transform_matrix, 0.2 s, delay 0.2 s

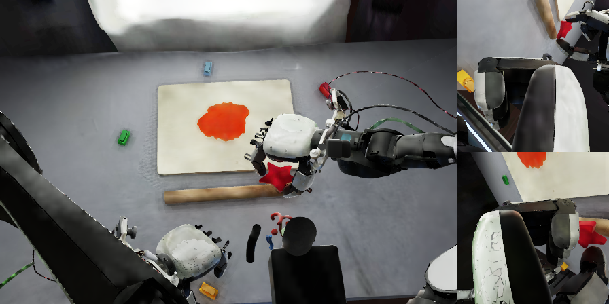R 314 -23 60, -51 54 -67, -68 -73 -7, 47, tips 42 111 71, 44 41 75, 27 74 5, 42 71 -8, 54 69 -23. L 109 117 50, -24 -20 -95, 82 -56 -8, 59, tips 0 -112 82, -1 -27 83, 20 -69 19, 39 -66 14, 58 -65 9. Camera -102 93 1013, 45 -3 -89, -7 -100 0
right matrix: 0.525 -0.682 -0.509 0.314 -0.420 -0.728 0.542 -0.023 -0.740 -0.071 -0.669 0.060; gripper: 0.047; thumb: 0.042 0.111 0.071; index: 0.044 0.041 0.075; middle: 0.027 0.074 0.005; ring: 0.042 0.071 -0.008; little: 0.054 0.069 -0.023
left matrix: 0.514 0.825 -0.236 0.109 0.803 -0.559 -0.205 0.117 -0.301 -0.084 -0.950 0.050; gripper: 0.059; thumb: 0.000 -0.112 0.082; index: -0.001 -0.027 0.083; middle: 0.020 -0.069 0.019; ring: 0.039 -0.066 0.014; little: 0.058 -0.065 0.009

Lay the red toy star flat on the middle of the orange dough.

right matrix: 0.482 -0.748 -0.456 0.362 -0.450 -0.658 0.605 0.007 -0.752 -0.087 -0.653 0.064; gripper: 0.033; index: 0.044 0.040 0.075
left matrix: 0.518 0.826 -0.221 0.112 0.799 -0.560 -0.218 0.113 -0.304 -0.063 -0.951 0.055; gripper: 0.065; thumb: 0.001 -0.112 0.082; index: -0.001 -0.028 0.083
